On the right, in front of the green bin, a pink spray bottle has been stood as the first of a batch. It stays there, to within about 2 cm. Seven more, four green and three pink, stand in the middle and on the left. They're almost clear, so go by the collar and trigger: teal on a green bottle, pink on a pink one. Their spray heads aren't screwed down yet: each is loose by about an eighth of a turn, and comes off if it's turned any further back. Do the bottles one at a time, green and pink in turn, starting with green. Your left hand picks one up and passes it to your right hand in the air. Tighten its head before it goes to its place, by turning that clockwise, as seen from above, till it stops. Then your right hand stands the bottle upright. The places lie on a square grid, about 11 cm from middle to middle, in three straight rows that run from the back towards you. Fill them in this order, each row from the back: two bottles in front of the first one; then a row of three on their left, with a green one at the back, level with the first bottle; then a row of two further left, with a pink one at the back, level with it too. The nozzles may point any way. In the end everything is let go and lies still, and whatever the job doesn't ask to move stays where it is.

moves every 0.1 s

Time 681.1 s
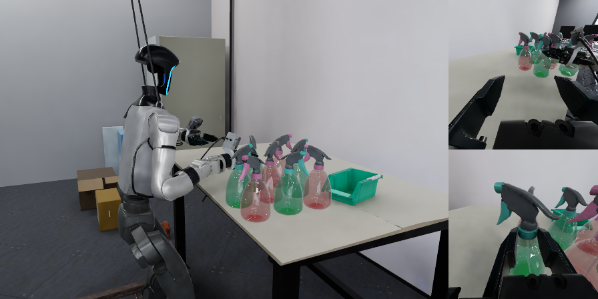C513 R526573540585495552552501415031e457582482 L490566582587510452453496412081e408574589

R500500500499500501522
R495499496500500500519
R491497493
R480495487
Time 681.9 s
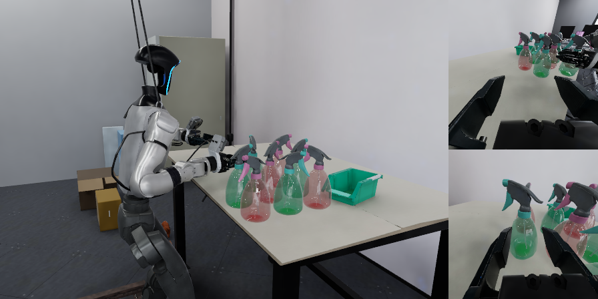C513 R513574531586499551551500414051e443576474 L490566582587510452453496412081e408574589

R483489492503499497500
R492492497502499498500
R496495499
R499497500
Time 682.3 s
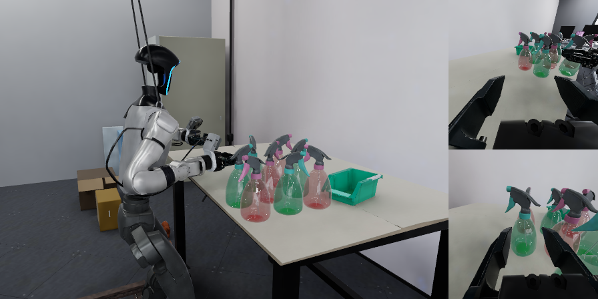C513 R510572530585496552552500414051e439574472 L490566582587510452453496412081e408574589

hold
hold
hold
hold
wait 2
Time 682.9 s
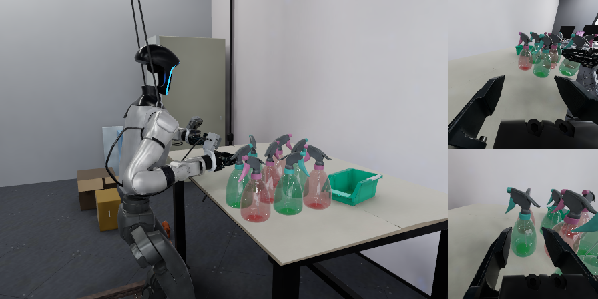C513 R510571530585496552552500415051e439574472 L490566582587510452453496412081e408574589

hold
hold
hold
hold
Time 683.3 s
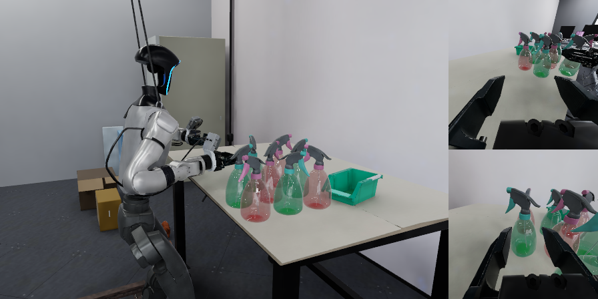C513 R510571530585495552552500415051e439574472 L490566582587510452453496412081e408574589

hold
hold
hold
hold
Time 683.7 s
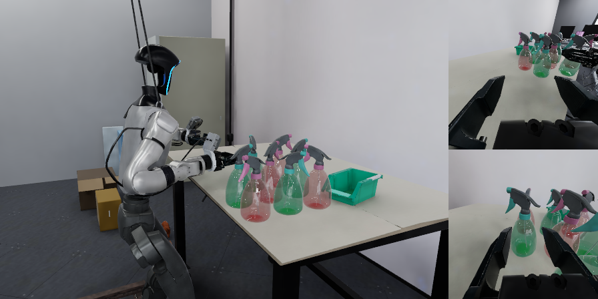C513 R510571530585495552552500415051e439574472 L490566582587510452453496412081e408574589

hold
hold
hold
hold
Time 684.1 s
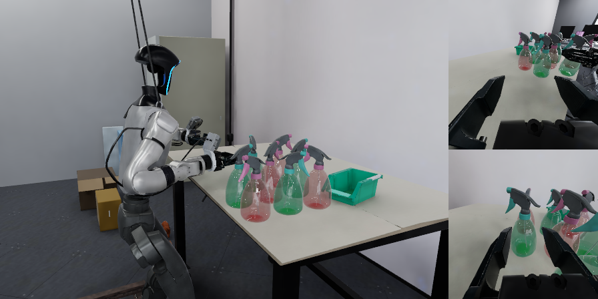C513 R510571530585495552552500415051e439574472 L490566582587510452453496412081e408574589

done
